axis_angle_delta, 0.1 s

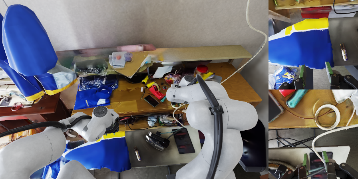R 553 -336 128, 12 1 -99, 14 -99 1, 36. L 324 195 161, 11 1 -99, 9 -100 0, 48. Camera -101 41 1079, 67 -3 -75, -6 -100 -1

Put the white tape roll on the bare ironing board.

right position: 2.6 -0.1 -2.3; rotation: 0.04 0.97 0.24 2.1; gripper: 3.6
left position: 0.3 2.7 2.0; rotation: -0.05 -0.38 -0.92 1.0; gripper: 4.8
